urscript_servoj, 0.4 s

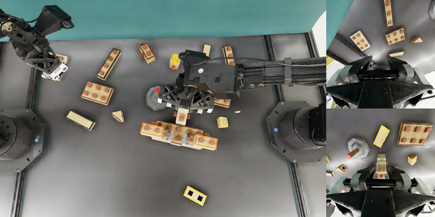R joints -12 13 15 0 62 92, 76 -86 75, 0 0 -100, -24 -97 0, 30. L joints 47 -19 37 1 70 -2, 182 297 146, 2 -1 -100, -65 -76 -1, 50. Camera -120 -7 704, 29 -2 -96, -3 -100 1
servoj([-0.2044, 0.2214, 0.2646, -0.0009, 1.0893, 1.6115]) # right
rq_move(127) # right
servoj([0.8207, -0.3284, 0.6460, 0.0088, 1.2304, -0.0365]) # left
rq_move(45) # left

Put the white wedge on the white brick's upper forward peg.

servoj([-0.2044, 0.2322, 0.2976, -0.0027, 1.0498, 1.6133]) # right
rq_move(255) # right
